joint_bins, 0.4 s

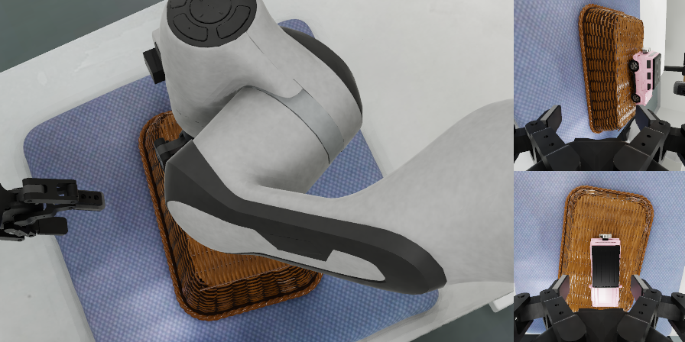R joints 22 -10 3 -140 1 132 -20, 423 -49 205, 2 1 -100, 0 -100 -1, 72. L joints -29 12 35 -132 -55 105 10, 448 127 147, -20 -74 -64, -17 -62 77, 85. Camera 112 51 1054, 31 -14 -94, -42 -91 0

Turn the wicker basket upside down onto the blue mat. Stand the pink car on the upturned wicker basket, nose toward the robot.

128 128 129 128 128 128 129 217 128 128 128 128 128 128 128 254
